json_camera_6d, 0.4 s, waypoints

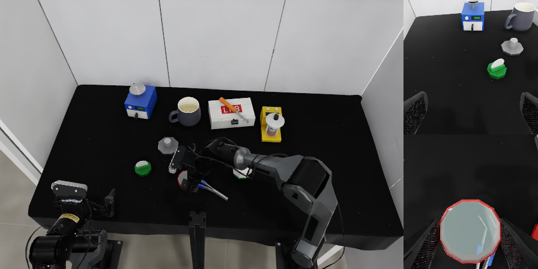R -46 143 998, -40 44 81, 28 -78 56, 61. L -297 155 842, 9 -40 91, 99 11 -4, 100. Camera 961, 0 -58 -81
{"right": {"position": [-0.046, 0.143, 0.998], "rotation": [-0.874, -0.448, -0.187, 0.280, -0.780, 0.559], "gripper": 0.061}, "left": {"position": [-0.297, 0.155, 0.842], "rotation": [0.086, -0.911, -0.402, 0.993, 0.113, -0.044], "gripper": 0.100}}

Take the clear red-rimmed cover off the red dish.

{"right": {"position": [-0.070, 0.192, 0.990], "rotation": [-0.901, -0.349, -0.257, 0.148, -0.805, 0.574], "gripper": 0.051}, "left": {"position": [-0.297, 0.155, 0.842], "rotation": [0.086, -0.911, -0.402, 0.993, 0.113, -0.044], "gripper": 0.100}}
